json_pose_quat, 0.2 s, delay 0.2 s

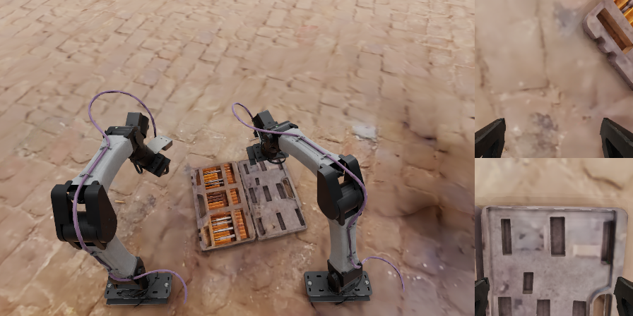R 428 -106 118, 32 7 -95, 24 -97 1, 90. L 366 280 156, 21 -13 -97, -50 -86 0, 70. Camera -121 0 933, 56 0 -83, -1 -100 0
{"right": {"position": [0.428, -0.106, 0.118], "rotation": [0.014, -0.979, -0.118, -0.163], "gripper": 0.090}, "left": {"position": [0.366, 0.280, 0.156], "rotation": [0.033, 0.958, -0.258, 0.120], "gripper": 0.070}}

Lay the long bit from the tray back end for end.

{"left": {"position": [0.367, 0.280, 0.154], "rotation": [0.037, 0.958, -0.259, 0.116]}}
